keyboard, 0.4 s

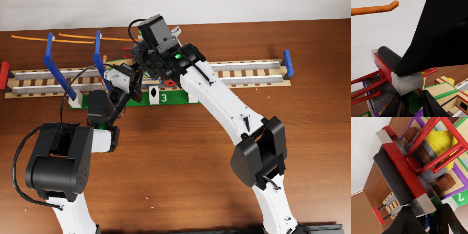R -101 701 465, -47 71 52, 50 70 -51, 0. L -106 735 453, 50 -3 86, 87 0 -50, 20. Camera 899, 0 93 37, 100 0 0

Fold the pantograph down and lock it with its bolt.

R> a1 r7 i1 j1 L> x7
